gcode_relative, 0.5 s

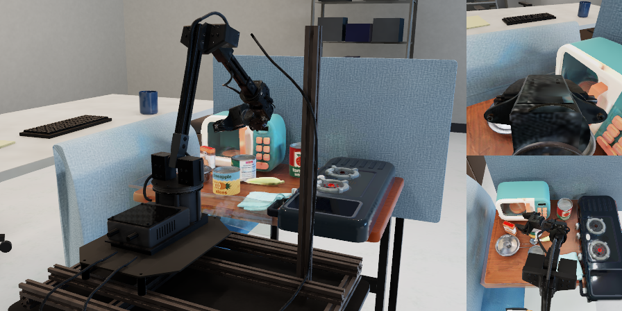R 364 102 142, 36 87 -34, 93 -38 0, 41. Camera -730 -507 384, 85 46 -25, 47 -88 0

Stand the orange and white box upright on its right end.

M2
